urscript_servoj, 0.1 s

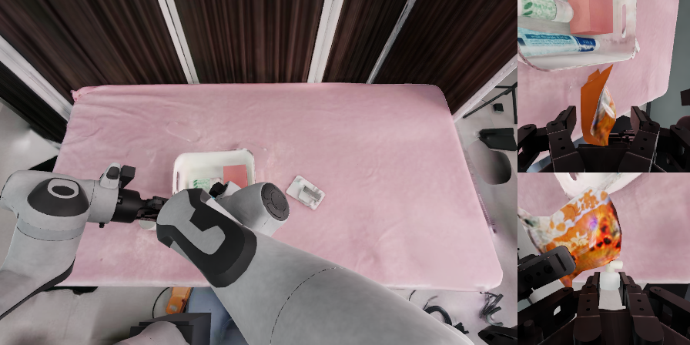R joints 34 -5 18 -150 90 154 -50, 279 157 172, -2 66 -75, -41 -69 -59, 20. L joints 1 -18 14 -162 -51 118 4, 328 179 186, 2 -75 -66, 1 -66 75, 60. Camera 146 -40 862, 40 2 -92, -1 -100 -3
servoj([0.6012, -0.0907, 0.3127, -2.6259, 1.5745, 2.6893, -0.8800]) # right
rq_move(194) # right
servoj([0.0241, -0.3074, 0.2467, -2.8206, -0.8866, 2.0645, 0.0666]) # left
rq_move(75) # left

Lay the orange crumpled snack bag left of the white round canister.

rq_move(255) # right
servoj([0.0238, -0.3064, 0.2464, -2.8206, -0.8891, 2.0652, 0.0679]) # left
rq_move(198) # left
